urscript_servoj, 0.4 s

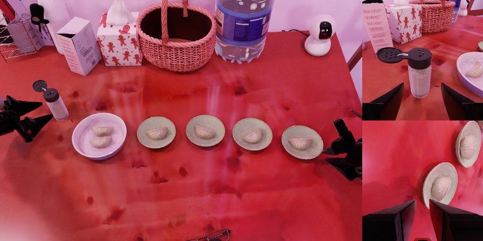R joints -14 109 63 -19 -29 46, 423 -312 43, 47 39 -79, 62 49 61, 20. L joints 26 132 83 2 62 43, 520 397 56, 68 -65 -35, -69 -73 1, 57. Camera 8 -18 708, 60 6 -79, 6 -100 -3
servoj([-0.2445, 1.8958, 1.1074, -0.3260, -0.5061, 0.7999]) # right
rq_move(196) # right
servoj([0.4514, 2.3123, 1.4568, 0.0400, 1.0847, 0.7493]) # left
rq_move(91) # left

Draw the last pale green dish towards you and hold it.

servoj([-0.2072, 1.9707, 1.1241, -0.2424, -0.4886, 0.8407]) # right
rq_move(202) # right
rq_move(86) # left
